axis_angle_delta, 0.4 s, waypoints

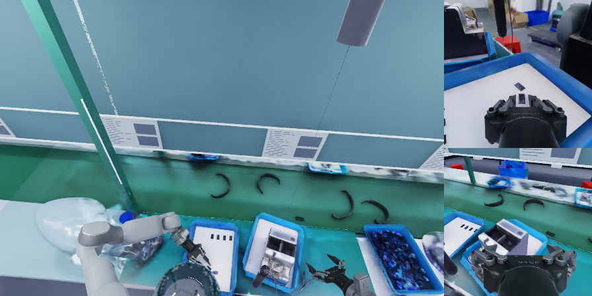R 297 -458 275, 75 32 -58, 39 -92 0, 102. L 303 4 25, -46 -70 -55, -84 55 0, 27. Camera -80 -56 1272, 70 3 -71, 7 -100 3

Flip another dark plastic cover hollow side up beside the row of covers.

left position: 0.1 0.0 -1.2; rotation: -0.25 -0.71 0.65 0.1; gripper: 2.4
